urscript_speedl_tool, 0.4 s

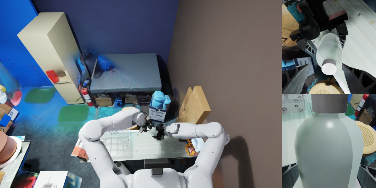R 111 1170 514, -64 73 26, 26 -12 96, 70. L 65 1045 504, 41 90 13, -52 35 -78, 49. Camera 1257, 0 78 63, 100 0 0

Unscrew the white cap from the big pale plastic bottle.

speedl(in_tool([-0.005, 0.002, 0.003, -0.09, 0.38, 0.15]), a=5) # right
rq_move(84) # right
speedl(in_tool([0.023, -0.029, 0.025, -0.18, -0.03, 0.39]), a=5) # left
rq_move(109) # left
